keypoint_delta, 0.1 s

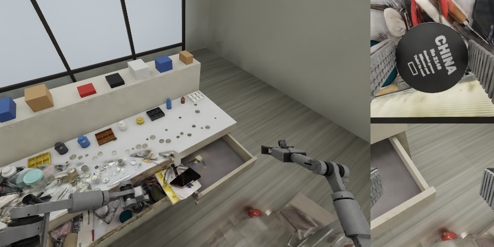R 442 730 537, 1 67 74, 100 -2 1, 81. L -248 980 347, -6 99 13, 93 1 37, 64. Base. Camera 858, 0 72 69, 100 -1 0

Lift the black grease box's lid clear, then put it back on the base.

R500500500500500500500500500 L501498496500499498508501503 B500500500
